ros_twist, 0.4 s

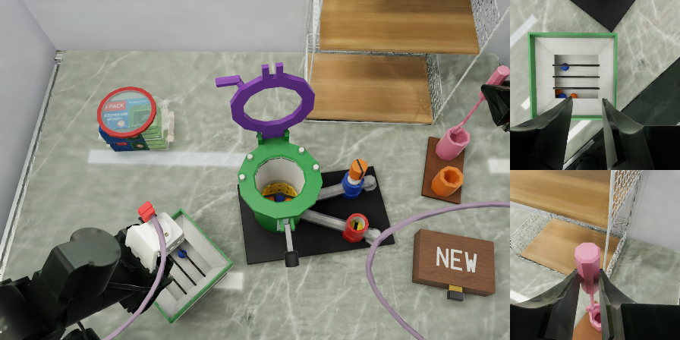R 468 -379 257, 92 38 -8, 38 -93 -2, 20. L 143 170 204, 51 -49 -71, -68 -73 0, 30. Camera 6 -4 869, 43 5 -90, 5 -100 -3

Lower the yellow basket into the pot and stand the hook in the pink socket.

right_twist: {linear: {x: 0.000, y: 0.000, z: -0.015}, angular: {x: 0.01, y: 0.02, z: 0.01}}
right_gripper: {position: 0.000}
left_twist: {linear: {x: 0.000, y: 0.000, z: 0.000}, angular: {x: 0.00, y: 0.00, z: 0.00}}
left_gripper: {position: 0.030}
